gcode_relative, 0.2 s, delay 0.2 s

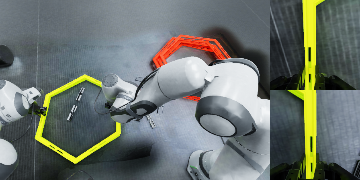R 454 32 47, -1 0 -100, -30 -96 0, 24. L 594 484 38, -2 2 -100, -29 -96 -1, 23. Camera 122 43 925, 43 -16 -89, -35 -94 0

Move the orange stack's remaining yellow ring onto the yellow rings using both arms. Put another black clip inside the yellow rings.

T1 G91 G1 X-0.2 Y0.0 Z0.5 A0.0 B0.0 C0.0 S0.0
T2 G91 G1 X0.0 Y0.0 Z0.0 A0.0 B0.0 C0.0 S0.4
